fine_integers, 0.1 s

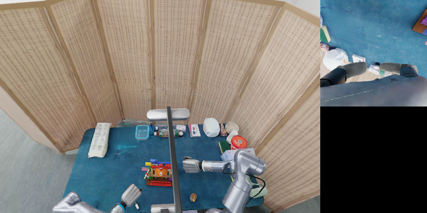R 361 -193 224, 48 -23 -85, -10 94 -32, 22, tips -11 100 116, -23 127 134, -28 81 85, -45 83 78, -63 85 72. L 222 170 126, 28 -9 -96, 64 -73 25, 24, tips -5 93 119, 14 119 146, 16 84 79, 34 90 74, 51 88 66. Camera -97 30 1247, 69 -3 -72, -4 -100 0
36131,-19342,22365,-2417,26235,-3944,2174,-1076,10015,11581,-2335,12670,13365,-2818,8149,8527,-4506,8254,7777,-6313,8528,7249,22192,16962,12567,27380,10564,3456,2443,-490,9284,11880,1432,11946,14601,1631,8417,7936,3416,8956,7374,5146,8760,6634

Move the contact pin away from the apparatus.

36543,-20954,21913,-382,26826,-3627,2777,-1060,10044,11528,-2334,12622,13355,-2818,8149,8527,-4506,8254,7777,-6315,8529,7255,19708,16778,9864,28618,9622,4641,3030,-491,9285,11878,1432,11937,14598,1631,8417,7936,3414,8958,7371,5146,8760,6634
